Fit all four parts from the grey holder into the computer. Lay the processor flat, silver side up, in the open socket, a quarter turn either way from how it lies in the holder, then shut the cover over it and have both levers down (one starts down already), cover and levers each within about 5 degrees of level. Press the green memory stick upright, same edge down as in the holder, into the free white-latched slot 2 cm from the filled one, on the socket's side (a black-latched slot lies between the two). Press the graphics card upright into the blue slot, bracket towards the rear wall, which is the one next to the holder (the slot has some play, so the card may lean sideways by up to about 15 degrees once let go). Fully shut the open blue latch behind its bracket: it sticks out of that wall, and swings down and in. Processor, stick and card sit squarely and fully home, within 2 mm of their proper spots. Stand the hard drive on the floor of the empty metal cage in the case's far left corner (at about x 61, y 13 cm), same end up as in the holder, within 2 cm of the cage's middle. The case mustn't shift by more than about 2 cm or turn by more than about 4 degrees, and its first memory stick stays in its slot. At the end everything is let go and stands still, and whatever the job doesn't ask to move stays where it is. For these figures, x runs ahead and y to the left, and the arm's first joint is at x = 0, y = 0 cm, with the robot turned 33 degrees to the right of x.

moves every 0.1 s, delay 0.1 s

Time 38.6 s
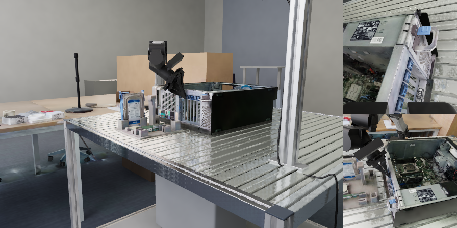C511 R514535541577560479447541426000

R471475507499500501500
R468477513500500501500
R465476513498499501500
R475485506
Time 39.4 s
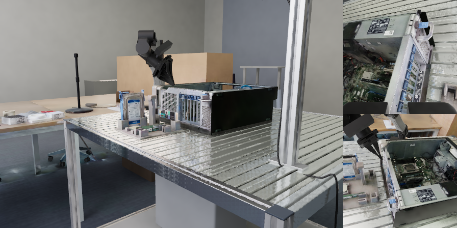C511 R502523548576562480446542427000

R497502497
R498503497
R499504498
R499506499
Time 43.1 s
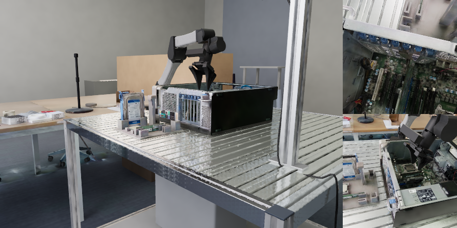C511 R538529562473588462423504563046

R506508500492515502500
R505509503494512503500
R506512506496509504500
R505512506497508504500
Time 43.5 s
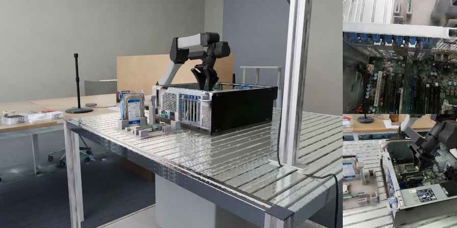C511 R541532562466585461432507573046

R504513506498507504500
R503512506499506503500
R503512506499505503500
R504511507499505503500
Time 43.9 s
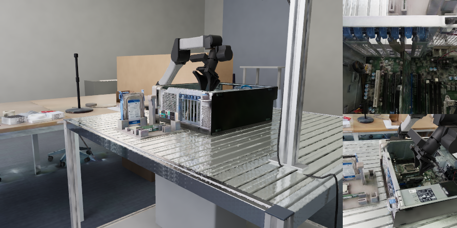C511 R542535563463585462436507577046

R503509506499504504500
R503507505499503503500
R502505503499502503500
R501502502
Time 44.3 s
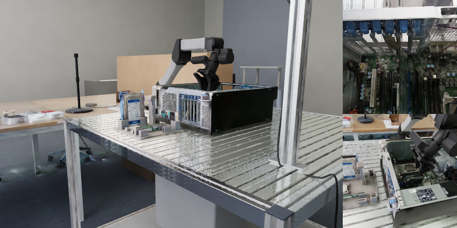C511 R542537564460584463439505579046

R502501502
R502501501
R503500501
R502499500
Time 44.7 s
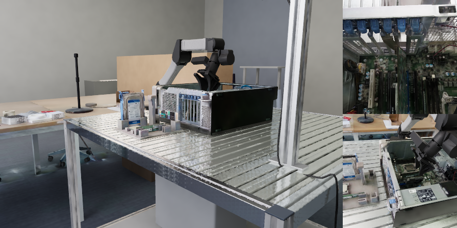C511 R543538565459583464439504579046

hold
hold
hold
hold
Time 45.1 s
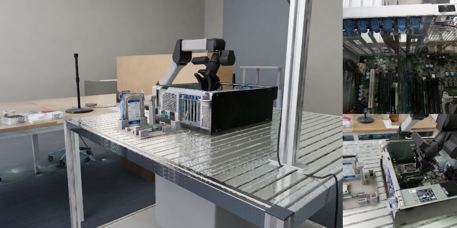C511 R543538565458583463439504579046

hold
R495505494501500500490
R489513488502500501490
R489513490
R486516490503500502500
R484518491505499503500
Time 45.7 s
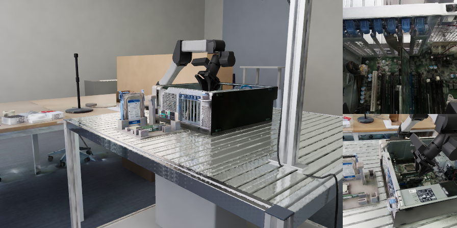C511 R542540562458583462439505579037

R486519493505499504500
R487522496506499504500
R491518497505499504500
R492515497505499503500
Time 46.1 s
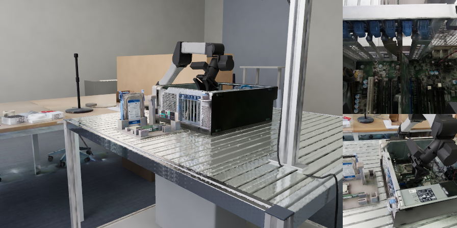C511 R540544561456583465439501580036

R492512497504499503500
R492509497503500502500
R493506497502500501500
R494504496
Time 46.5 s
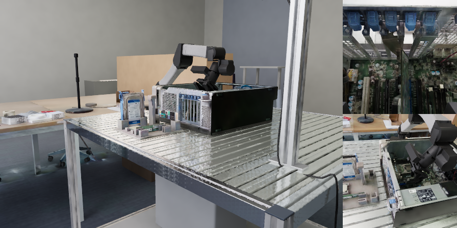C511 R539549560454583468439497579036

R494505497502500501500
R493507497503500502500
R494505497
R494503497
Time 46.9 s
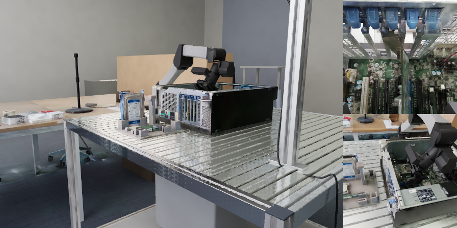C511 R539550560453583469439495579036

R494500497
R494499497
R494499497
R494499497
R495499498
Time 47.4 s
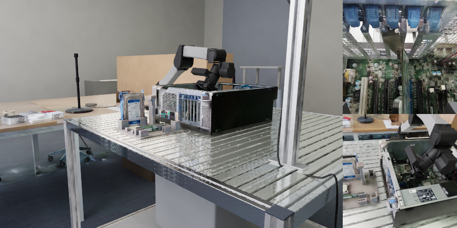C511 R539551560453583469439495579036

R496500499
hold
hold
hold
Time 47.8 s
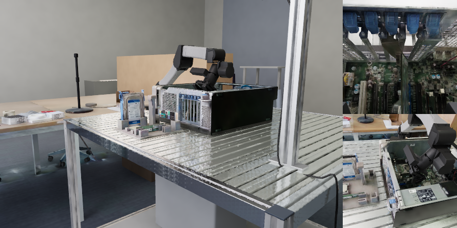C511 R538550559453583470439494579036

R500500501500500500463
R500500501500500500463
R500500501500500500480
R501501501500500499486
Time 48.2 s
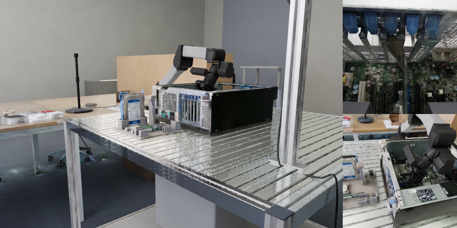C511 R537550560452582470439493579014

R501501501500500499486
R501501501500500499486
hold
hold
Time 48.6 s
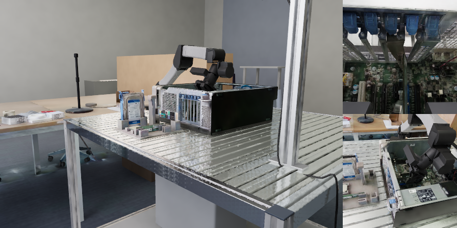C511 R537550560452582470439493579014

hold
hold
hold
hold
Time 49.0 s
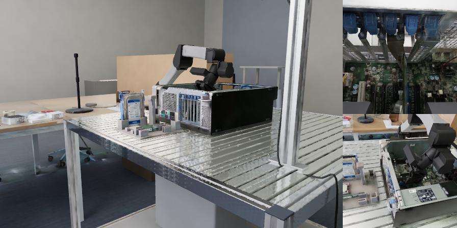C511 R537550560452582470439493579014

hold
R500501503
R498501504500500499490
R497501506499500498490
R496501507
R495501506
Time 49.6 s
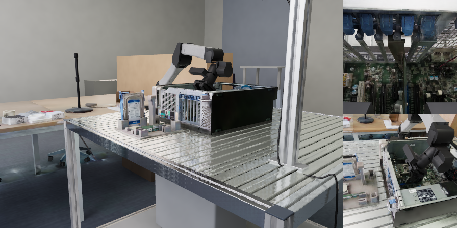C511 R536550560453582468438496579013

R496501504
R496502502
R495502501
R496502501
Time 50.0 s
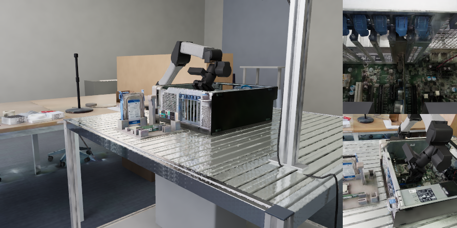C511 R536550561454582467438497579012

R496502501
R496502501
R496502501
R496502501
R496502501
R497502501
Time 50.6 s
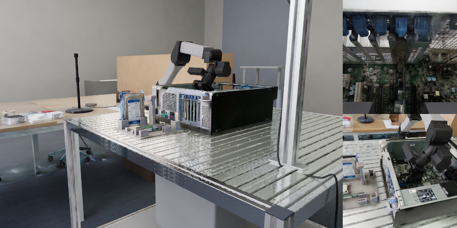C511 R536550561454583467438497579012

R497502501
R497502501
R497502500
R497502501
R497502501
R497502501
R497502501
R497502501
R497502501
R497502501500501501522
R497502501500501501522
R497502500501501501520
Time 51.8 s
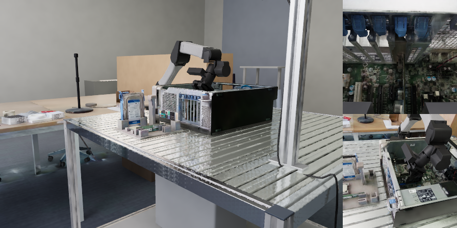C511 R535551562454583469439496579024

R503495497
R507494497497499500500
R508494496496499500500
R507494496497499500500
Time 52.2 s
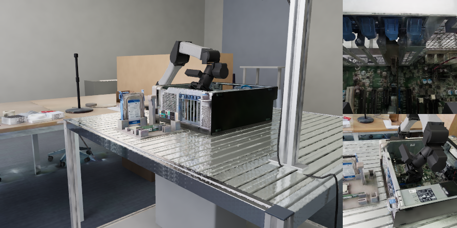C511 R533552562454584471440495580034

R508494499
R508492499
R507491499498499500500
R506485498496499499500
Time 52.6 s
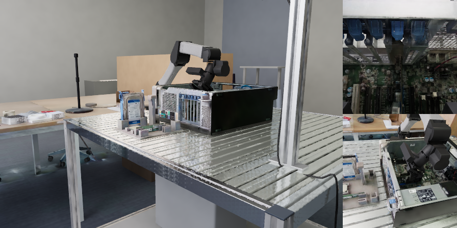C511 R535549561455584469439496579034

R505480499495500499500
R506468500494500497500
R508457498491500495500
R507463497491500495500
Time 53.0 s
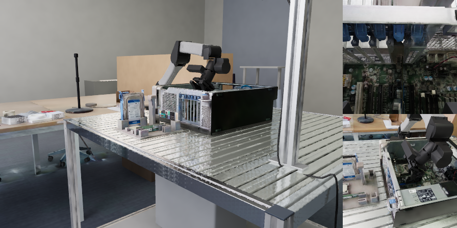C511 R536546561455584468439497579034

R505470498492500496500
R503475500494500497500
R502478500494500497500
R503478500494500497500
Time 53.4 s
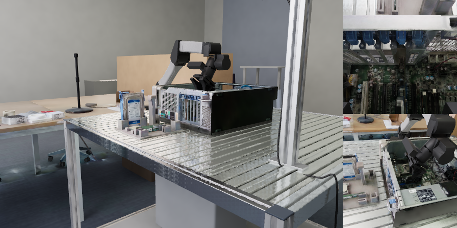C511 R536543561456584467439499579034

R502478500494500497500
R502482500495500498500
R501490500
hold
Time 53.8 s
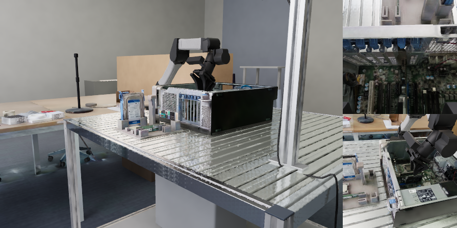C511 R537537561459583463438505579034

R499504500
R499504500
R499504500
R499504500
R499504501
R499504501
R499504501
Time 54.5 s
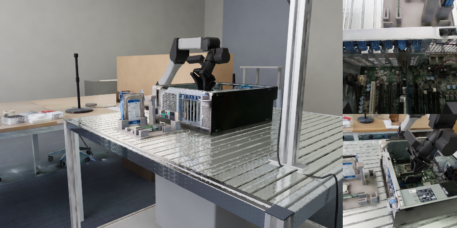C511 R537537561459583462439506579034

R500503500
hold
hold
R496487499500500500511
R491472498499500500511
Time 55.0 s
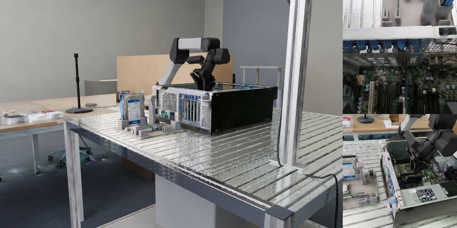C511 R537537561458583462439505579037

R476460487493498501505
R464457476487495502500
R451463480489495507500
R444464489492496510500
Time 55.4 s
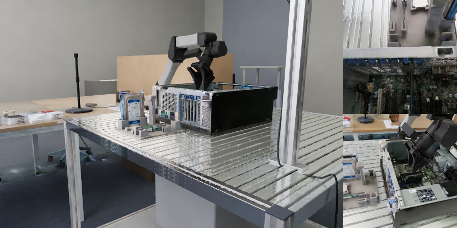C511 R532529557460580455437512577046

R448468493494497512500
R465479497497497509500
R464485496498498510500
R460487494497498510500
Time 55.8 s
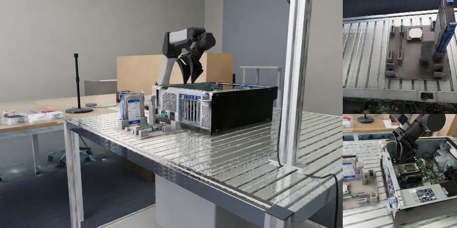C511 R519521553455572448435513575046

R451485493496499511500
R460485498498500509500
R460485499498500510500
R459488495497500511500
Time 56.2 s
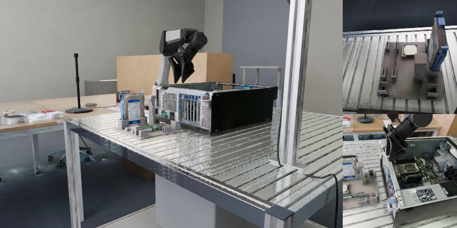C511 R508519550449566445434511575046

R453491495497500512500
R460492499500501510500
R459492500500502511500
R459490497498502511500
